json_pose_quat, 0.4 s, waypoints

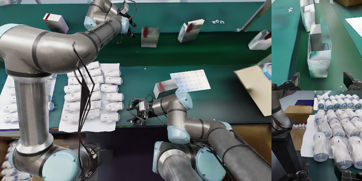R 220 36 78, -3 76 -65, 100 4 0, 54. L 759 -12 119, -4 -70 -71, -100 5 0, 87. Camera 67 7 783, 38 -2 -92, -2 -100 1
{"right": {"position": [0.220, 0.036, 0.078], "rotation": [0.302, -0.630, -0.653, -0.291], "gripper": 0.054}, "left": {"position": [0.759, -0.012, 0.119], "rotation": [0.277, 0.636, -0.671, 0.262], "gripper": 0.087}}

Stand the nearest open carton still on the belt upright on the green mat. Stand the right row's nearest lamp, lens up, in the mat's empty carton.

{"right": {"position": [0.217, 0.091, 0.073], "rotation": [0.301, -0.633, -0.651, -0.292]}, "left": {"position": [0.763, -0.057, 0.079], "rotation": [0.278, 0.636, -0.671, 0.261]}}
